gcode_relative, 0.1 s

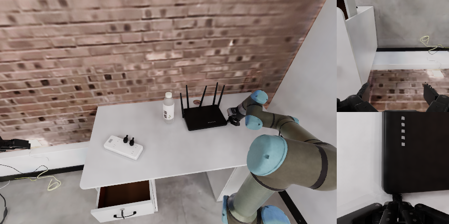R 572 -531 16, 37 14 -92, 93 1 38, 1. L 376 529 241, 48 -2 -88, 2 100 -1, 88. Camera -117 -16 817, 72 -12 -69, -16 -99 0

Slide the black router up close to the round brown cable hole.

T1 G91 G1 X0.1 Y-0.4 Z0.3 A0.0 B0.0 C0.0 S0.0
